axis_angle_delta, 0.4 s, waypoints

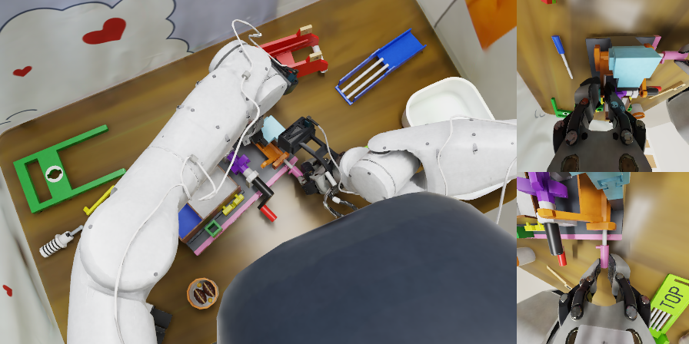R 322 -143 61, 31 36 -88, 33 -91 -26, 13. L 447 -63 111, 0 6 -100, -95 -32 -2, 7. Camera 179 25 1030, 20 -9 -98, -42 -91 0

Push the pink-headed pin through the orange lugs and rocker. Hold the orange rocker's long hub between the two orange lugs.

right position: 1.1 0.4 0.1; rotation: 0.26 -0.97 0.00 0.3; gripper: 0.0
left gripper: 0.0
